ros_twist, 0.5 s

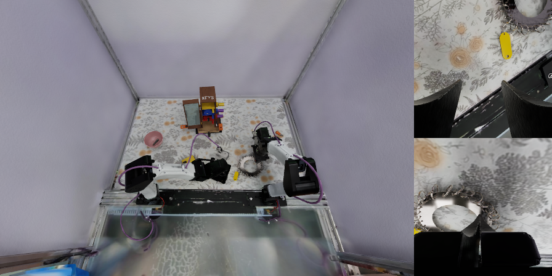R 217 -283 26, 19 1 -98, 10 -100 1, 0. L 118 -62 62, 39 -49 -78, -51 -82 26, 66. Camera -173 -1 957, 51 2 -86, 1 -100 -2

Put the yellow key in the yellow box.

right_twist: {linear: {x: 0.000, y: 0.000, z: 0.000}, angular: {x: 0.00, y: 0.00, z: 0.00}}
right_gripper: {position: 0.000}
left_twist: {linear: {x: -0.042, y: -0.094, z: -0.010}, angular: {x: 0.26, y: -0.22, z: 0.22}}
left_gripper: {position: 0.066}
